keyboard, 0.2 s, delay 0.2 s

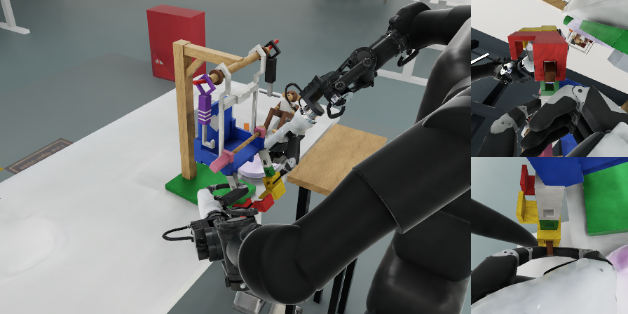R 111 631 878, -13 70 -70, -75 39 53, 7, tips -4 115 201, -6 147 204, -16 119 142, -33 121 143, -50 129 144. L 6 578 769, 51 -16 85, -75 40 53, 20, tips 40 111 198, 44 155 201, 41 120 137, 59 124 134, 77 131 132. Camera 686, 1 55 84, 100 -1 0

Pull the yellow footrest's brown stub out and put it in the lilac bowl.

R> d5 r1 w20 i2 q1 x7 L> r1 x20
